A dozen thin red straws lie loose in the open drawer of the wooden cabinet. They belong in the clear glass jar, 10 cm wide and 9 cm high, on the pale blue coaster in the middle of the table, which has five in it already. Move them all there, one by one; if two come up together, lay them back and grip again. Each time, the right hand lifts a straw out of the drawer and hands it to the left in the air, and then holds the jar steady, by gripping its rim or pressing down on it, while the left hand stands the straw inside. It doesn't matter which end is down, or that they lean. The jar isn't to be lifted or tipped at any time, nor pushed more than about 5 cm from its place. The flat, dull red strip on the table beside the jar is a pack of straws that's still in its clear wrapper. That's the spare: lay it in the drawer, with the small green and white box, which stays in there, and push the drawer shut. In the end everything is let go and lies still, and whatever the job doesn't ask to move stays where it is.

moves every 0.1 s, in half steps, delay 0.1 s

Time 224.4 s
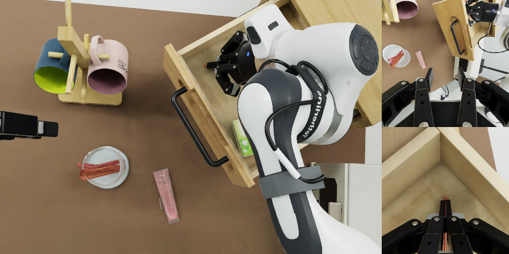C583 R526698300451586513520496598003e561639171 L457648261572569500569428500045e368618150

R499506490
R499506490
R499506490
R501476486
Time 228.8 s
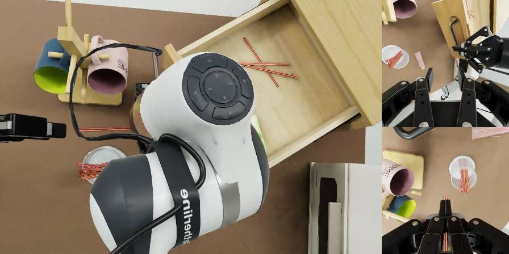C583 R488671264476597499510502400003e541624153 L460650261572569501569428500045e369618150

R483508485495518492497 L525524506
R483506487497516492497 L525522506
R489498491498512494497 L518516505
R494492494500510496497 L516514505
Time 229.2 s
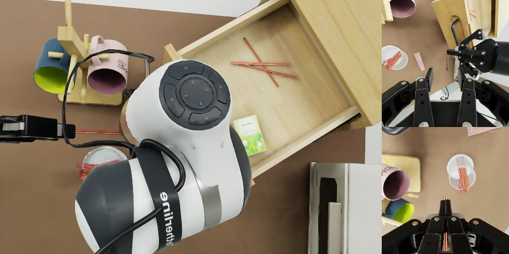C583 R485674262478598498505499400003e540624152 L463653261572569501569428501045e370618150

R498488496500508496497 L516512505
R500486498502508498497 L518514505
R500486498502506498497 L520516504
R500486498502506498497 L520516504
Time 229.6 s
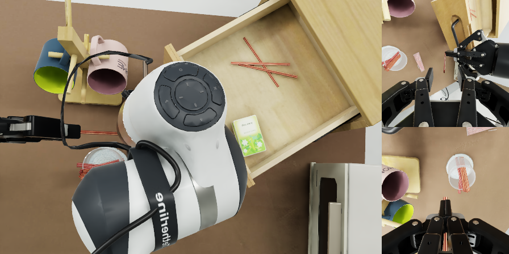C583 R485674262478598499503499400003e539623152 L465655261572569501569428501045e370619151

R500486496500506498497 L516512505
R498490498 L510508505
R498496498 L506504506
L506502506
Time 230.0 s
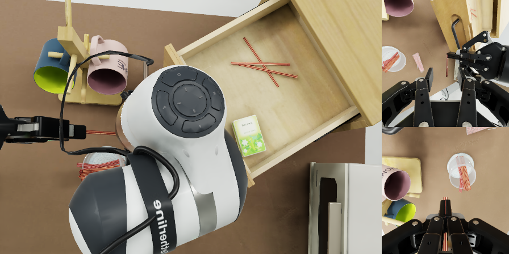C583 R485672262479598500500500400003e539623151 L466656261572569501569428501045e371619151

L504502506
L504502504
L504502504
L502500504
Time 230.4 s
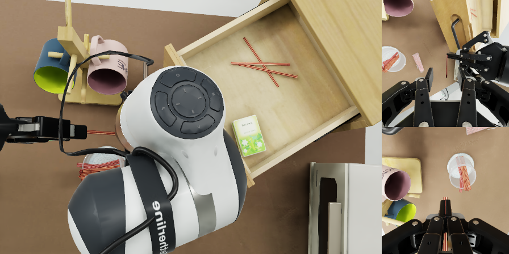C583 R485672262479598500500500400003e539623151 L466656261572569501569428501045e371619151

L500500506
L498498506
L496498506
L496498504
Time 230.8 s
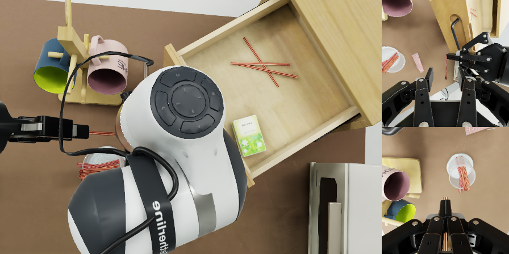C583 R485672262479598499500499400003e539623151 L467656262572569501569428500045e371619152

hold
hold
R498498504
L500500496
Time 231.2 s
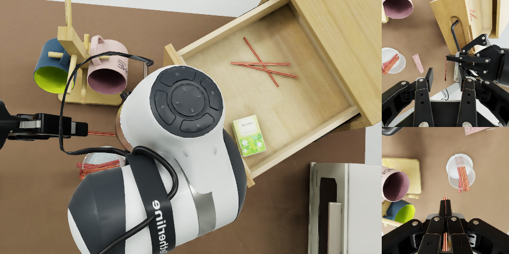C583 R485672262479598499500499400003e539623151 L467656262572569501569428500045e371620152

L500500496
hold
hold
hold
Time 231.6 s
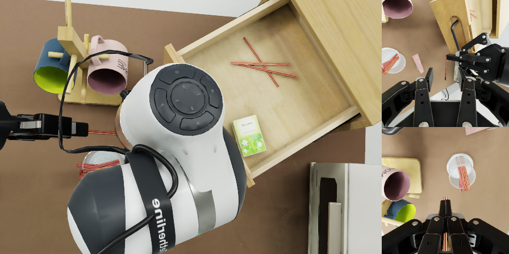C583 R485672262479598499500499400003e539623152 L467656262572569501569428500045e371620152

hold
hold
hold
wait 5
L496494502498500500477
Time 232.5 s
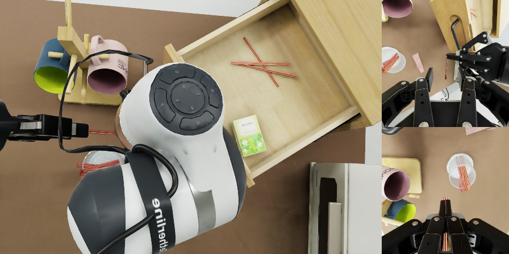C583 R485672262479598499500499400003e539623152 L467656262572569500569428500045e371620152

L492490505496500502477
L492492505498500502460
L494494506498500500470
L498500506498498500478
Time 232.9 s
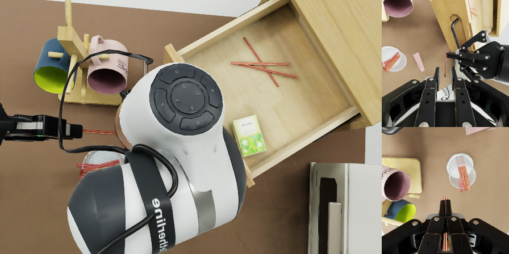C583 R485672262479598499500499400003e539623152 L466655262572570499570428499009e371620153

L500502506498498500491
L500502506
L500502506
L500502506
L500502506
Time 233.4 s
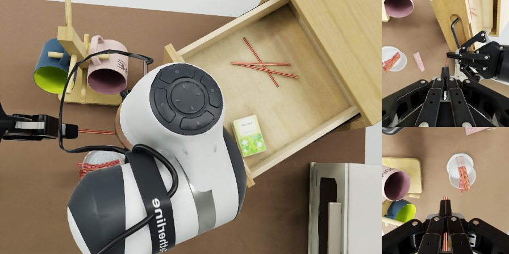C583 R485672262479598499500499400003e539623152 L465655262572570499570428500002e370620153

L500502504
L500500504
L500500504
R500500498500498500520
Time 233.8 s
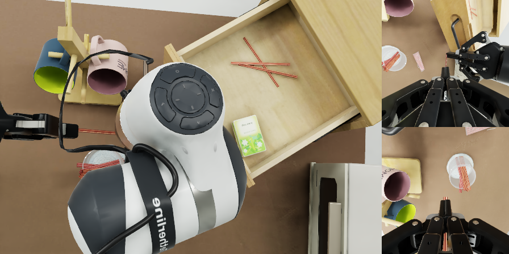C583 R485672262479598499500499400003e539623152 L466655262572570499570428501002e371620153

R500500498500498500520
R500500498500498500520
R500498498502498500508
L506498498
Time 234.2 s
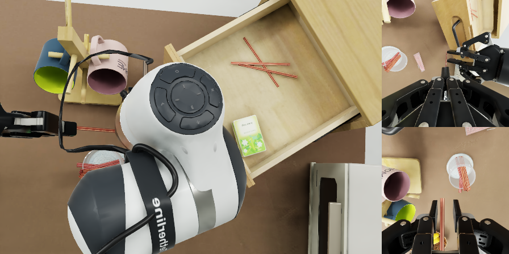C583 R485672262479598499501499400023e539623152 L465655263572570499570428501002e371620153

L506498496
L506498496
hold
hold
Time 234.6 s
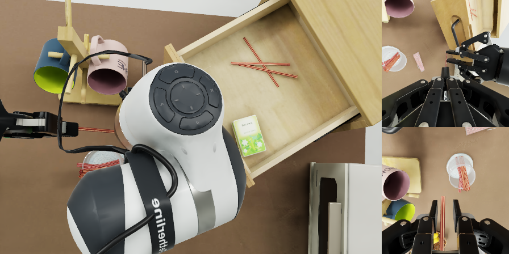C583 R485672262479598499501499400023e539623152 L466655262572570499570428501002e371620154

hold
hold
R500516496 L472510498500500502497
R497530492500502500500 L446522496
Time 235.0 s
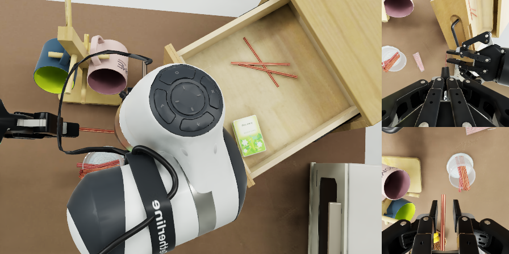C583 R485672262479598499501499400023e539623151 L466655262572570499570428501002e371620153

R495548488500502502500 L431544487500500506497
R491560485500502504500 L422560474501502508497
R489564483502500506500 L425568462501504508497
R486570477503500508500 L436576451502504506497
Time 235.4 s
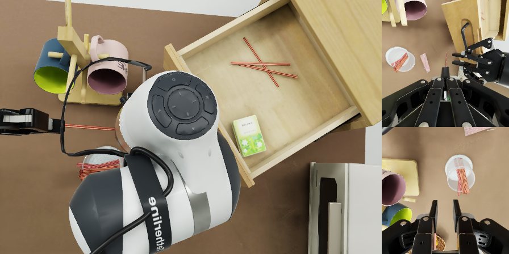C583 R485678261479598499501499400023e539622150 L458661264570572500572430503002e369619152

R484576471501502510500 L448584446502502506497
R483580467501502512500 L458590445504502506497
R488558473501502510500 L470564452
R488558471501502510500 L474564454504502502497
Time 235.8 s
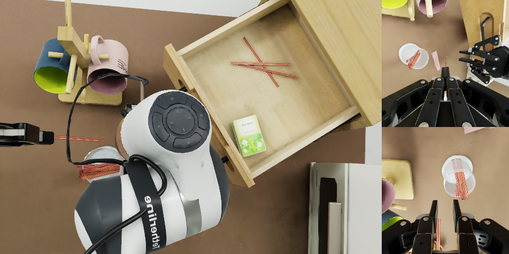C583 R483692257477597498502499400023e540620146 L451674259566575499575434502002e368617147

R486560471503502510500 L476568454504502502497
R482570469503502512500 L476580450504502502497
R484554475503504510500 L483562457
R484558473501504510500 L484562455502500500497
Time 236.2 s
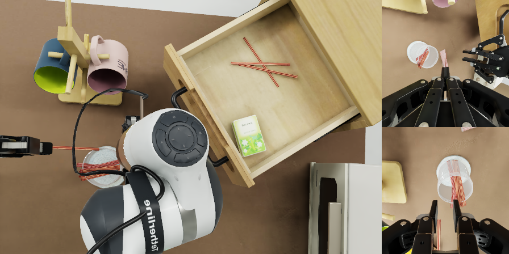C583 R481700253474597498502499400023e541619144 L448683256564577499577436502002e367616144

R482562471503504510500 L486562455502500500497
R480568470503502512500 L488566453504502502497
R484550477503502510500 L491548461
R487546483503502508500 L493538464
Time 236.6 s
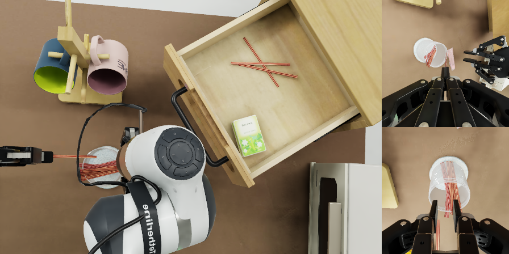C583 R479711249471596498502499400023e541618142 L446693252562579499579438502002e367615142

R489538491503504508500 L493528468
R487536493503504508500 L494526470
R488534495503504508500 L496524472504502498497
R488528499503504508500 L498520476
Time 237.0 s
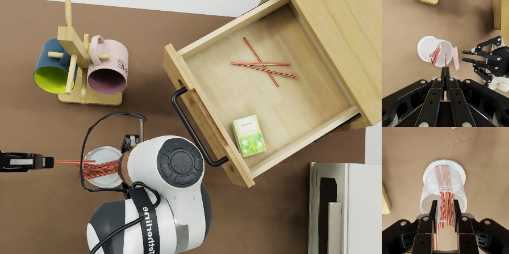C583 R479718246470595498502499400023e541618142 L445698249561579500579439502002e367615141

R488522503503504508500 L500510478
R489518507503504508500 L500504480
R489516509502502506500 L501500482
R489518511500502506500 L501498484
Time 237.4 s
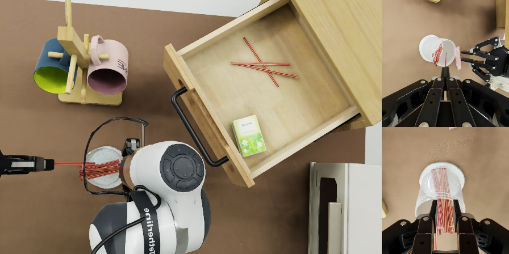C583 R479722245469595498502499400023e540618142 L445700249560580500580440502002e367615141

R487518511500502506500 L501498484
R487518513501504508500 L501500484
R487514515502504506500 L501500486
R487510517502504506500 L499500490
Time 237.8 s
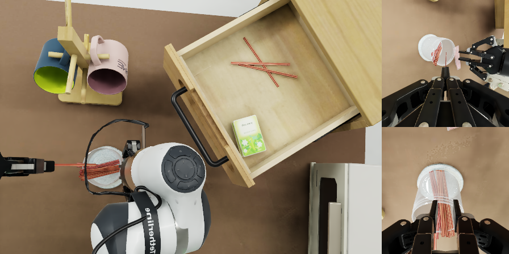C583 R479724244468595498502499400023e540618142 L445700248561579500579439501002e367614140

R487506517502504506500 L498498494
R487502517502504506500
R487502517500504506500
R487502515500504506500 L498500504
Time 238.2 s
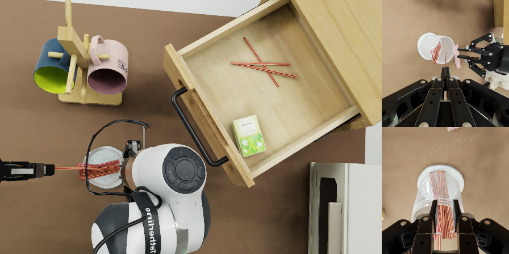C583 R479725244468595499502499400023e540618142 L445700246562579500579438500002e367614138

R489502515 L500502504
R491502513
R495500510
R495498508
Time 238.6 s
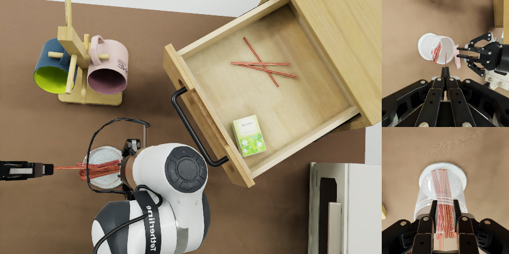C583 R478725245466594499500499400023e540618143 L445700246562579501579438500002e367614138

R496496506
R498498504
hold
hold
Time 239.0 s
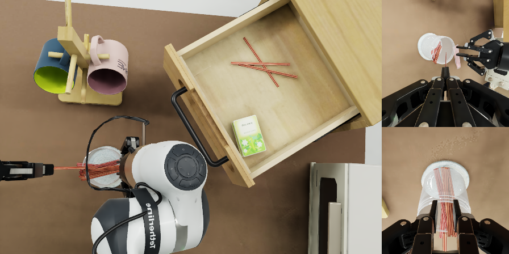C583 R477725247465594500500500400023e540619144 L445700246562579501579438500002e367614138

hold
R502500496
R502500496
R502498496 L500498504
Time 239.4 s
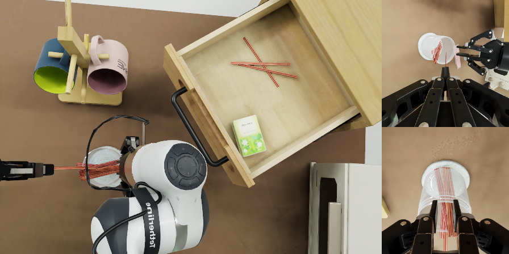C583 R477725247465594500500500400023e540619144 L445701246562579500579438500002e367614138

R502498496 L500496504
R502498496 L500496504
R502500496 L500498502
R502498496
R502500496
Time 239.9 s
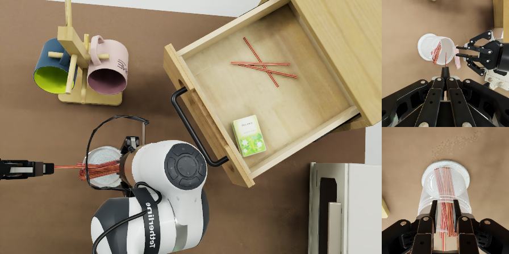C583 R477725247465594500500500400023e540619144 L445700247562579501579438500002e367614138

R502498496
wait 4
R504508496
R506518494
R507526491 L510516499
R509536489 L520532498
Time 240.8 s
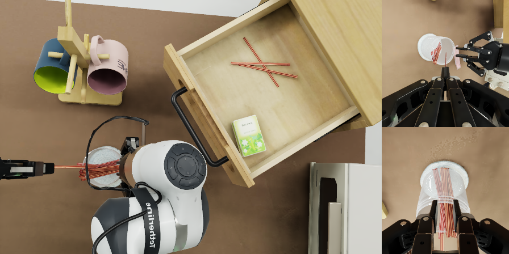C583 R477726246465594499501499400023e540619144 L445700247562579500579438500002e367614139

R507530493 L534558499
R506524498 L544576502
R504516504 L540570503
R504516504 L544576500
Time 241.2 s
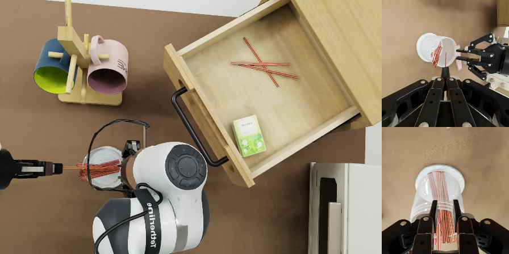C583 R478728244466594497501498400023e540619144 L450709247562579499579438500002e369616143

R504516504 L546578500
R504516504 L534556499
R504516504 L530550500
R504516500 L526542500
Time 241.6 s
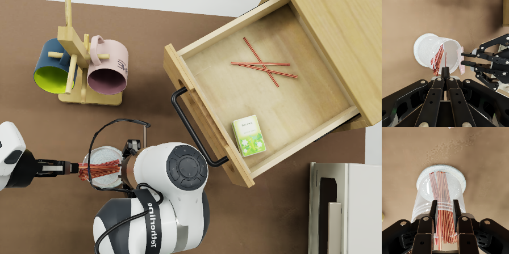C583 R478728245465594498501498400023e540619144 L454717247562578498578438501002e370618148

R502514498 L518528501504496502514
R502514498 L514518501504496502511
R502514496 L510508501502498502511
R502514496 L506504500
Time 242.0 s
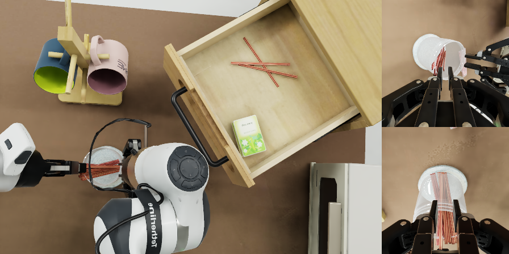C583 R478728245465594499501499400023e540619144 L456721247562579499579438501013e371619151

R502514496 L506502500
R502514496 L506502500
R502514496 L506502500
R502514496
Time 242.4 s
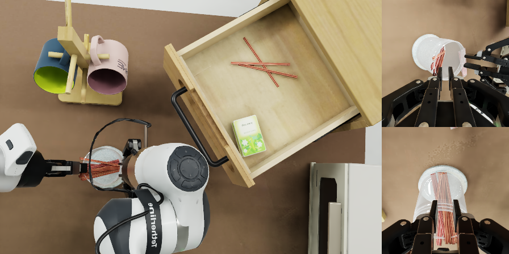C583 R478728245465594499501499400023e540619144 L457721247562579499579438500013e372619151

R502514496
R502514496 L496504500
R502514496 L484486501
R502514496 L474466500
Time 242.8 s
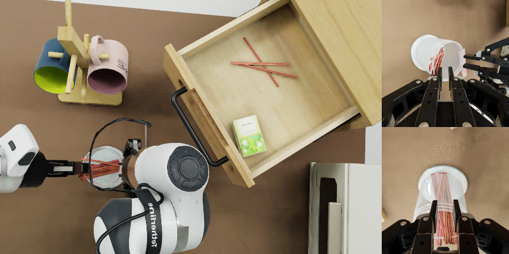C583 R478728245465594499501499400023e540619144 L458721247561579500579439500013e372619150

R506490496 L464434501500498494500
R508464497 L458406499499500488500
R522424502501500492500 L462382499499502482500
R535386507501498488500 L466372503498504480500
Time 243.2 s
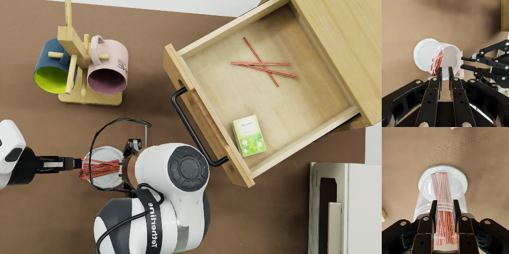C583 R478727246465594500501500400023e540618143 L454715250563577502577437502013e371618148

R551354512501498482500 L476372506498506480508
R561338515500500478500 L487374509498506478508
R568338519500502474500 L495378510500508478513
R570342521500504472500 L499380514500508478506
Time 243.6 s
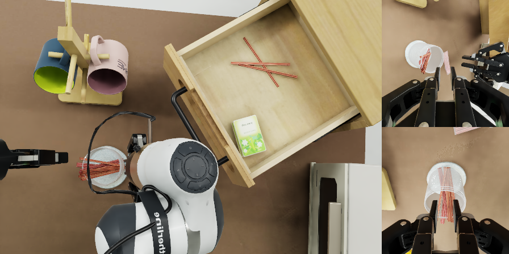C583 R484709248471596501504502400023e542616138 L451697253571571503571429503021e368615143

R570348523500504472500 L499380514500508478511
R572352526500506472500 L499378516500508478506
R577354530500506472500 L497378516498508480511
R583356534500506472500 L497378516498508480506
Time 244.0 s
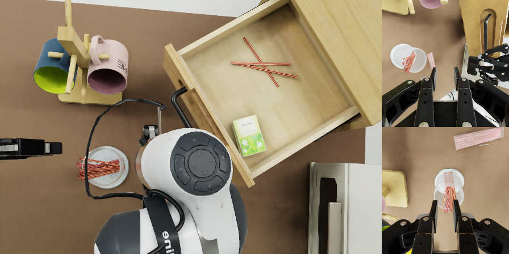C583 R494685250483599502505503400023e544615136 L452678257578562503562422501032e367615142

R595368539500506472500 L497378518498506480511
R606382548500506472500 L497380518496504480507
R608414552500506474500 L499402514495504482506
R605438554498504476500 L499424510495506486500
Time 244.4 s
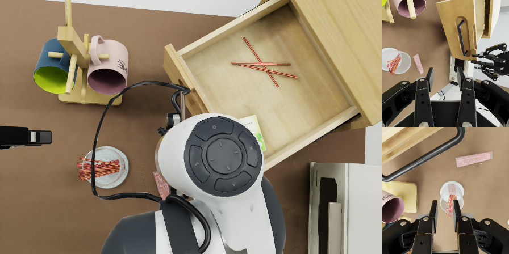C583 R506668254493600504505504400023e545615138 L452663260583555504555417500043e366615143

R600456552498502478500 L499442508495506488500
R573470540499502482500 L498462506495506492500
R575478536499502482500 L496476502494506494500
R583482536499502482500 L496486498494506496500
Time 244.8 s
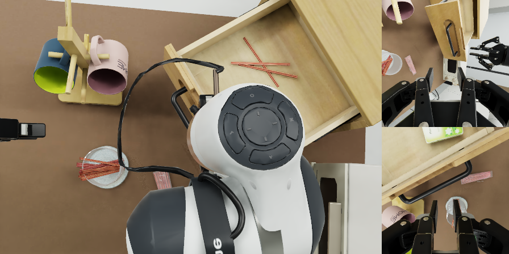C583 R519663260500600504504504400023e545618143 L452655262586551504551414500044e365615144

R595482537498502480500 L496490496494504496500
R579482530499502484500 L496490496496504498500
R583484530499502484500 L494490494496504498500
R587484531501502482500 L494490494
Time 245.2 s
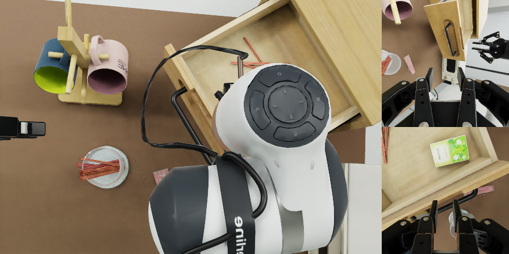C583 R529663264506600504505504400023e546620147 L452655262586551503551414500044e365616145

R597484534500502480500 L496494496
R578486526499502482500
R580486526499502482500 L504502500
R585486529499502482500 L504502500
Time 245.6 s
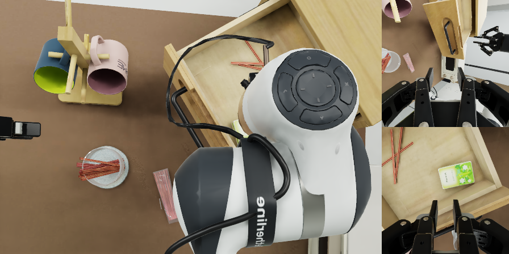C583 R541663269513599505505505400023e547622151 L451653262587550501550413501044e365616145

R597486534500502480500
R578486526499502484500
R579494532499502484500
R581500536499502482500
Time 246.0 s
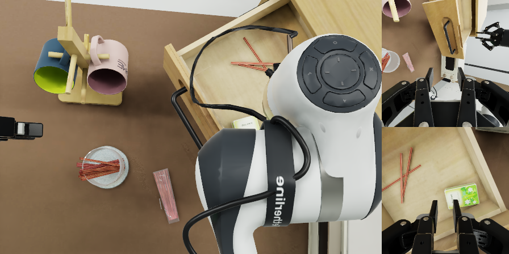C583 R551663273517598506506505400023e548624154 L452654262587550501550413501044e365616145

R590504543500502480500
R571502534501504482500
R564514543501502482500
R558524554503502482500
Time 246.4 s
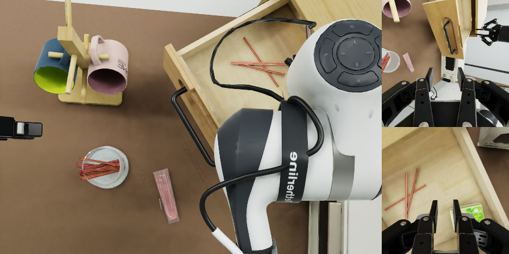C583 R561666277523597505506504400023e549627159 L452653262587550501550413501044e365616145

R559534564504502480500
R548524554505502482500
R538534555503502486500
R529540556503500488500
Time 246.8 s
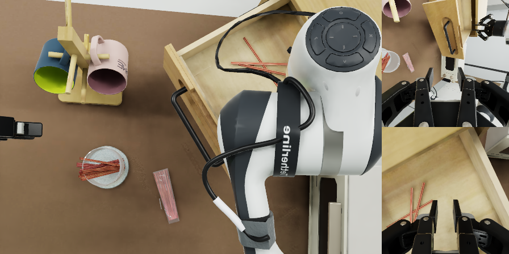C583 R567673283528596505506503400023e550632164 L452653262587550501550413501044e365616145

R525550562505500488500
R524538550505502488500
R522538544505502490500
R519532539505502492500
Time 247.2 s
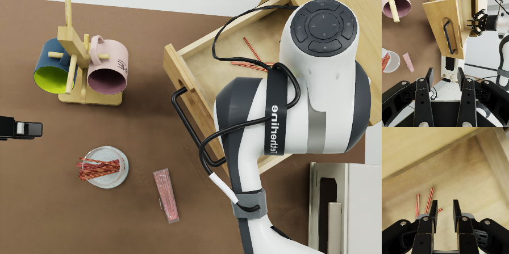C583 R568684290530595505507503400023e550638170 L452653262587550501550413501044e365616145

R519526535505504492500
R518522531505504492500
R516516527505504492500
R516512523505504492500
